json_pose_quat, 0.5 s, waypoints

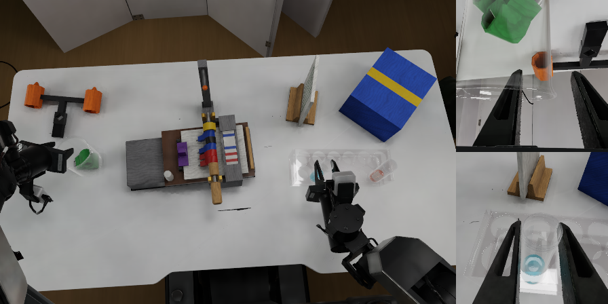R 360 -209 106, 97 0 -26, 0 -100 0, 29. L 444 409 92, 55 -17 -82, 31 95 0, 46. Camera 159 29 895, 30 -2 -95, -6 -100 0
{"right": {"position": [0.360, -0.209, 0.106], "rotation": [0.001, 0.793, -0.001, 0.610], "gripper": 0.029}, "left": {"position": [0.444, 0.409, 0.092], "rotation": [0.298, 0.148, 0.942, -0.046], "gripper": 0.046}}

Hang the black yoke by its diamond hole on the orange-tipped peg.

{"right": {"position": [0.359, -0.210, 0.106], "rotation": [0.001, 0.792, -0.001, 0.610], "gripper": 0.010}, "left": {"position": [0.443, 0.409, 0.110], "rotation": [0.297, 0.148, 0.942, -0.046], "gripper": 0.047}}
